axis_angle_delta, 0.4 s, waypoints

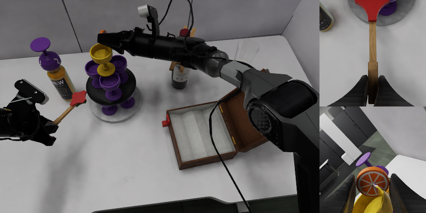R 486 86 260, 33 94 0, 72 -25 -65, 36. L 317 251 138, 34 -27 -90, -64 -76 -1, 11. Camera 17 1 694, 51 -5 -86, -10 -99 0

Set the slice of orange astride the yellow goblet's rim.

right position: -0.1 0.0 -1.4; rotation: -0.55 0.84 0.00 2.0; gripper: 3.4
left position: 0.0 0.0 0.0; rotation: -0.22 0.93 0.31 0.1; gripper: 0.0
